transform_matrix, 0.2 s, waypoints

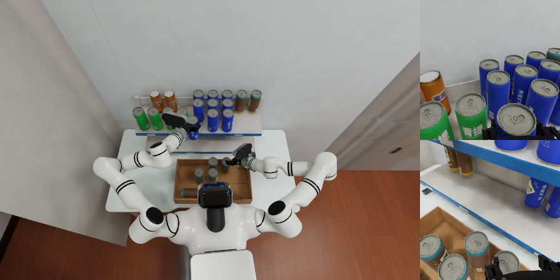R 384 -119 216, 54 38 -75, 59 -81 1, 62. L 467 87 453, 78 -31 -54, -36 -93 1, 56. Camera -150 29 1319, 51 -2 -86, -5 -100 0
right matrix: 0.607 0.587 0.536 0.384 0.446 -0.810 0.382 -0.119 0.658 0.007 -0.753 0.216; gripper: 0.062
left matrix: 0.509 -0.362 0.781 0.467 -0.185 -0.932 -0.312 0.087 0.841 0.015 -0.541 0.453; gripper: 0.056

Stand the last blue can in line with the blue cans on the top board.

right matrix: 0.607 0.601 0.520 0.376 0.457 -0.799 0.390 -0.120 0.651 0.001 -0.759 0.199
left matrix: 0.502 -0.281 0.818 0.486 -0.142 -0.960 -0.243 0.070 0.853 0.006 -0.522 0.461; gripper: 0.016
